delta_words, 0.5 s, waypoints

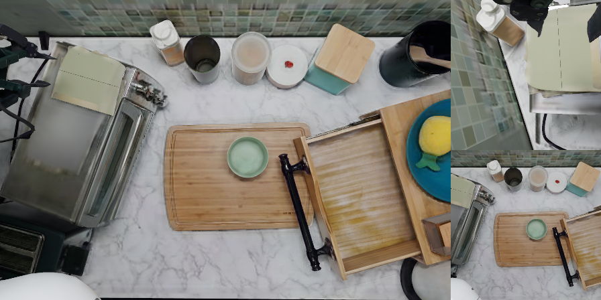R -338 579 167, 9 95 29, -34 30 -89, 46. Camera 946, -2 100 4, 100 2 0

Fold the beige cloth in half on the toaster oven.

R right 3 down 1 near 9 tipnear 1 cw 2 close 1
